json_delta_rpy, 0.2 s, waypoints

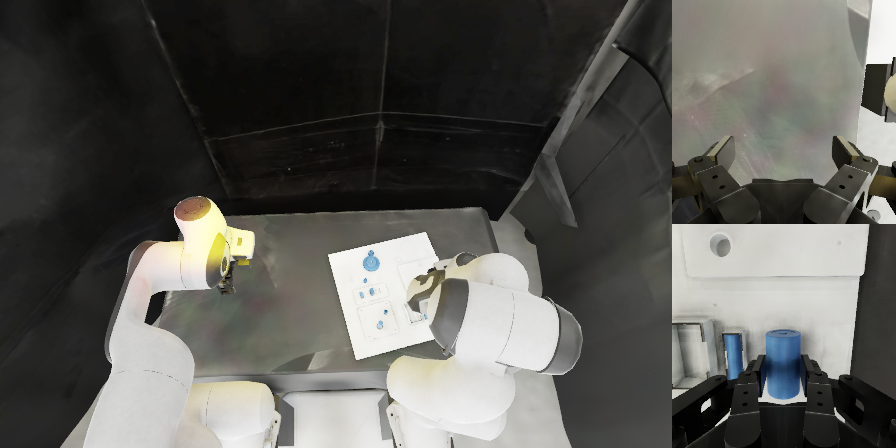R 296 -369 42, -1 1 -100, 19 -98 -1, 30. L 331 248 311, 1 2 -100, -100 3 -1, 85. Camera -85 -27 1222, 52 -1 -85, -5 -100 -2

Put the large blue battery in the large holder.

{"right": {"position": {"x": -0.1, "y": 1.0, "z": 19.5}, "rotation": {"roll": 0.0, "pitch": 0.4, "yaw": 0.0}, "grip": 0.00}}
